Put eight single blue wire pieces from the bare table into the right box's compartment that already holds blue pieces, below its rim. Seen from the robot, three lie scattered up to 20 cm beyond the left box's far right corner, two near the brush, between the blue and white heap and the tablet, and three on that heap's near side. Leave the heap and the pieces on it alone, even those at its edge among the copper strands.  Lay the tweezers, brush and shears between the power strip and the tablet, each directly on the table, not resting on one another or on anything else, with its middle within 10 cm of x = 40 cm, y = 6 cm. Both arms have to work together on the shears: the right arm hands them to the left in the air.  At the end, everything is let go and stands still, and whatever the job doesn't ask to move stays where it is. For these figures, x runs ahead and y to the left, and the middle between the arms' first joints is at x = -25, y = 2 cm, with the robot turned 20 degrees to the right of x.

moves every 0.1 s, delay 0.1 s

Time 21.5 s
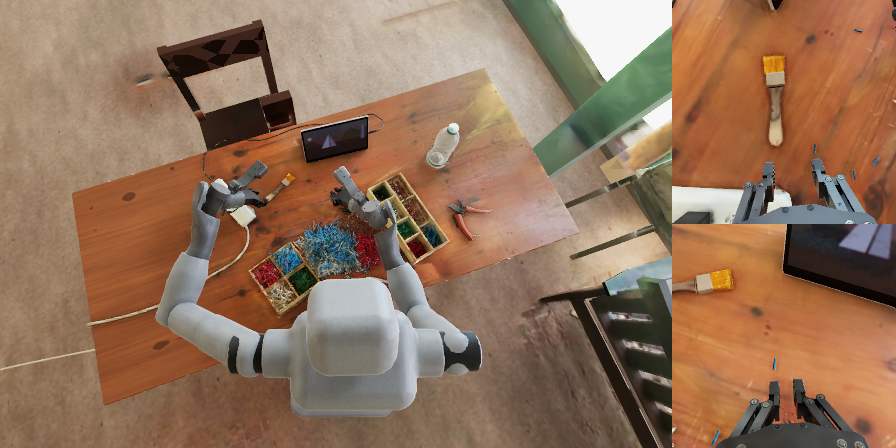C571 R500805384451564559577501564013e563775272 L439791372533586539577500436037e396746272

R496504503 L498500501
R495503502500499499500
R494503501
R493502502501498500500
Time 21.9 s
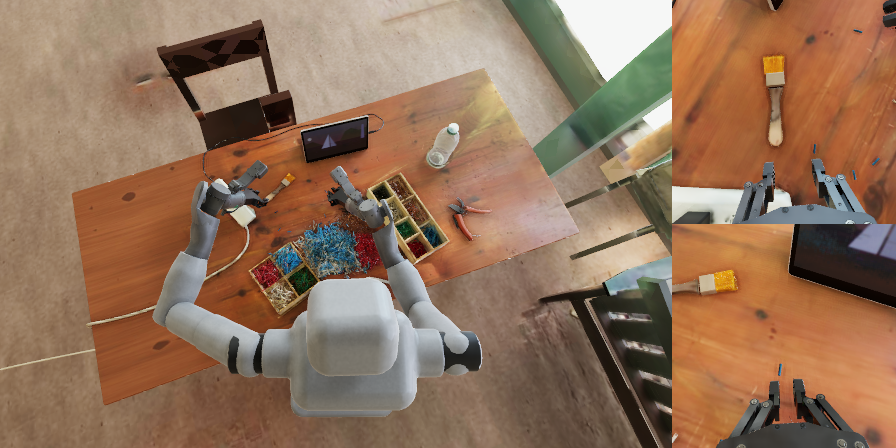C571 R498807385450565558576501565013e565774274 L438791372533586539577500436037e395745272

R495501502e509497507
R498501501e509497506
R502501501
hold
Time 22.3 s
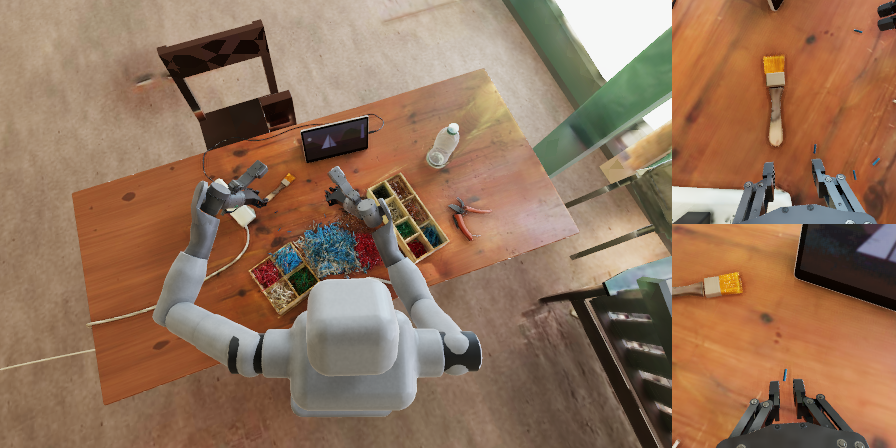C571 R496807385449564558575500566013e566773276 L438791372533586539577500436037e395745272

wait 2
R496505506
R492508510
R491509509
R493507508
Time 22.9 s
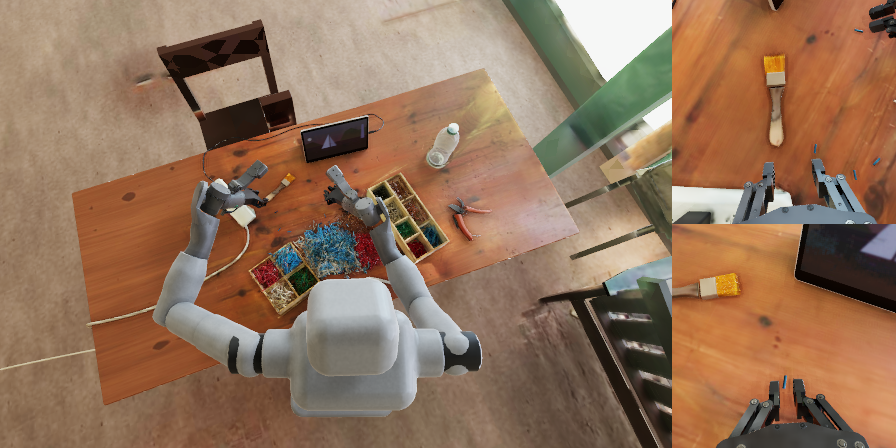C571 R494810388449564558575500566013e565773278 L438791372532586539577500436037e395745272

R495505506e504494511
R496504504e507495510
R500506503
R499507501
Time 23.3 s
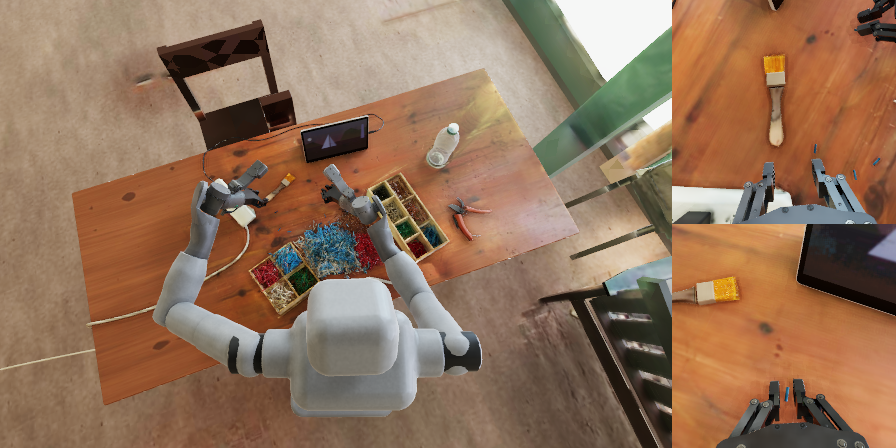C571 R492812390449564558575500566013e565771281 L438791372533586539577500436037e395745272

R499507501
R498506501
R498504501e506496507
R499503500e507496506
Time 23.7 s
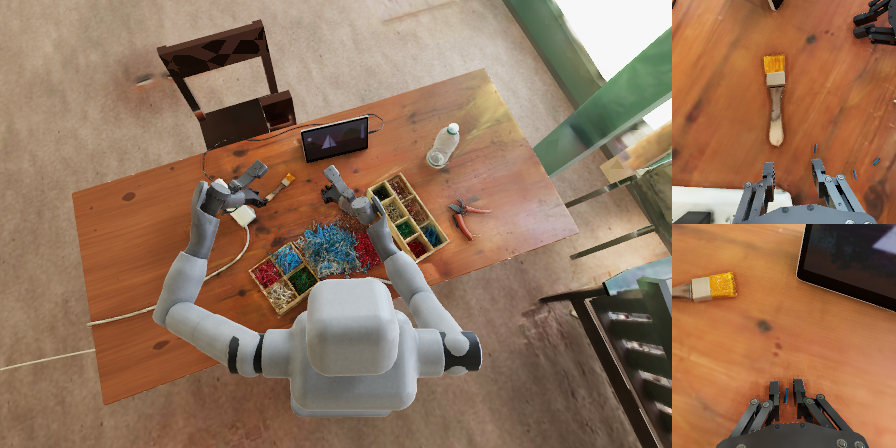C571 R491814390449564558575500566013e565771282 L438791372533586539577500436037e395745272

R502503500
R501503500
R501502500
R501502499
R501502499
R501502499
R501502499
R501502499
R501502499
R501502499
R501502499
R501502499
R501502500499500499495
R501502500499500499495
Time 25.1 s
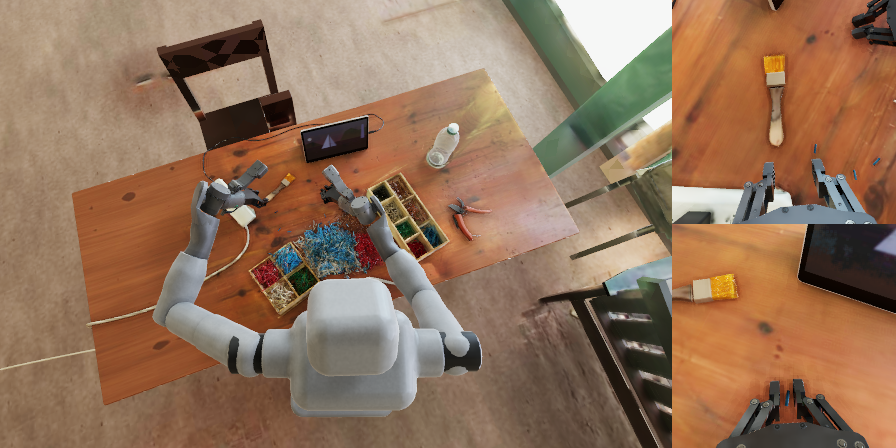C571 R491814390449564558575500566012e567770283 L438791372533586539577500436037e395745272

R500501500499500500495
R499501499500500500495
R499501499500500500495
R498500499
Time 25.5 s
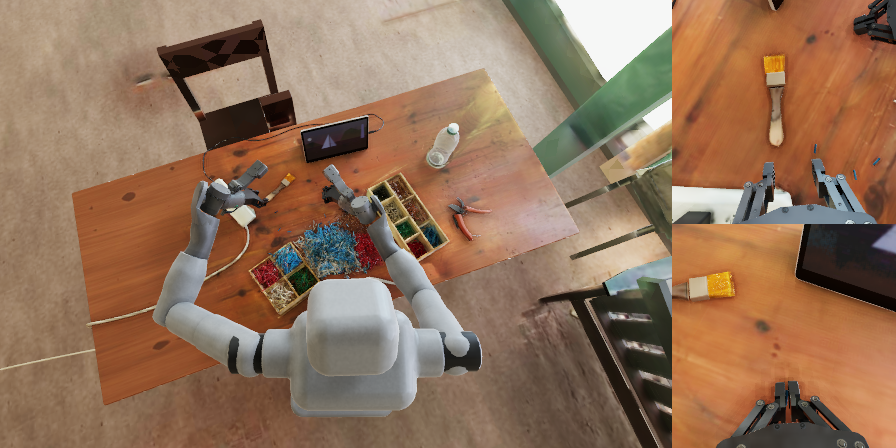C571 R492814391450564558576500565003e566770283 L438791372533586539577500436037e395745272

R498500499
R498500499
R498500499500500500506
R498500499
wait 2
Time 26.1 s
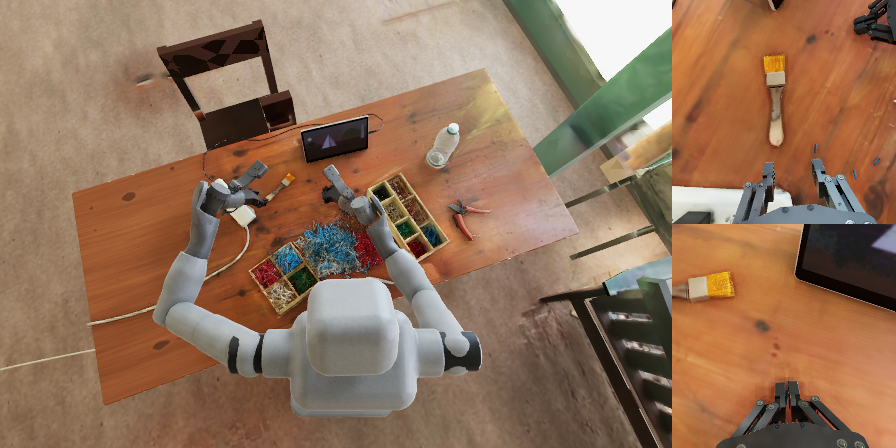C571 R492814391450564558576499565003e568770283 L438791372533586539577500436037e395745272

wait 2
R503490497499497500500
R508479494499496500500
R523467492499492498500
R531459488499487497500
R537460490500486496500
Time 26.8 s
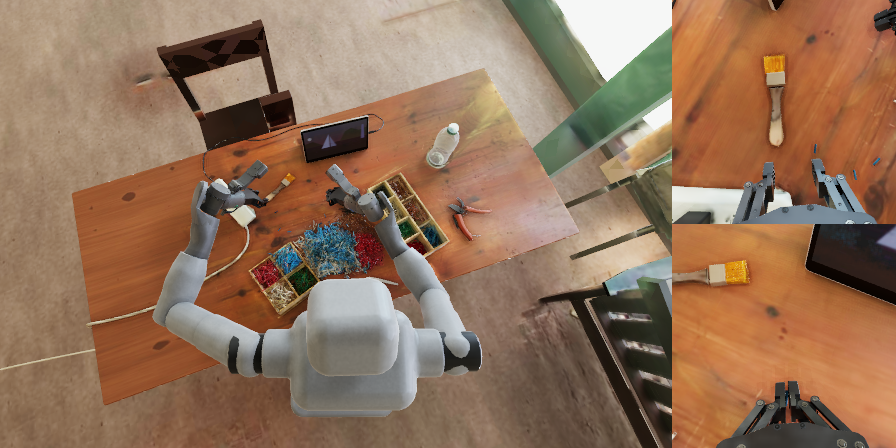C571 R497808385446568549569502573003e575768284 L438791372533586539577500436037e395745272

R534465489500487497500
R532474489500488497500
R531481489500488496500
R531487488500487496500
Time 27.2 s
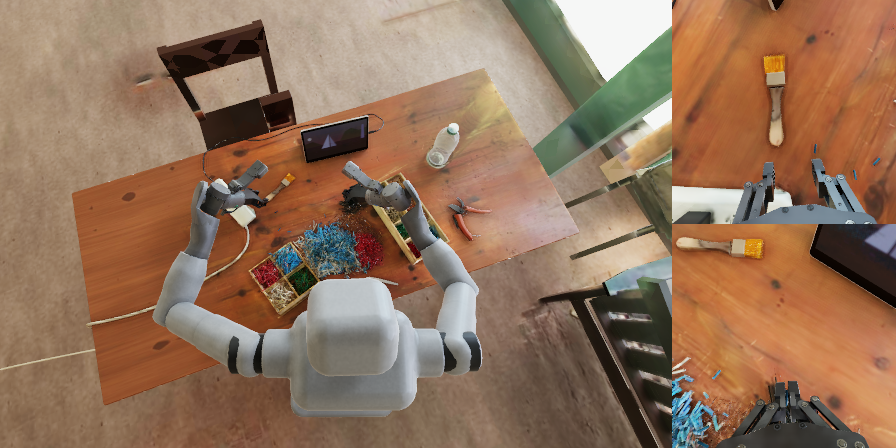C571 R511798379441573536554502584003e593760288 L438791372533586539577500436037e395745272

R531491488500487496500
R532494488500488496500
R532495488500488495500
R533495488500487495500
